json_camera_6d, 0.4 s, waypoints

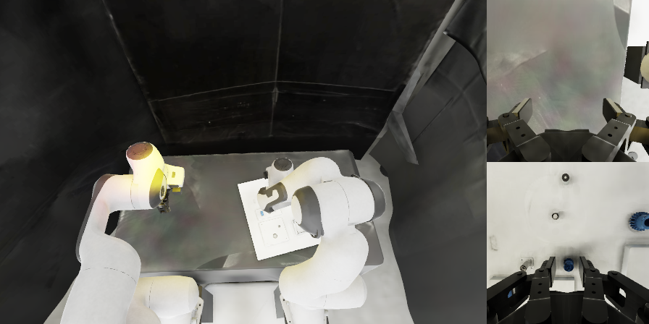R 155 181 1282, 2 53 85, 97 -22 12, 30. L -278 137 991, 0 51 86, 3 86 -51, 85. Camera 1222, -2 -52 -85
{"right": {"position": [0.155, 0.181, 1.282], "rotation": [-0.253, -0.820, 0.513, 0.967, -0.223, 0.119], "gripper": 0.030}, "left": {"position": [-0.278, 0.137, 0.991], "rotation": [1.000, -0.023, 0.012, 0.026, 0.858, -0.513], "gripper": 0.085}}

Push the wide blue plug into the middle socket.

{"right": {"position": [0.156, 0.182, 1.281], "rotation": [-0.252, -0.820, 0.514, 0.968, -0.224, 0.118], "gripper": 0.000}, "left": {"position": [-0.278, 0.137, 0.991], "rotation": [1.000, -0.023, 0.012, 0.026, 0.858, -0.514], "gripper": 0.085}}
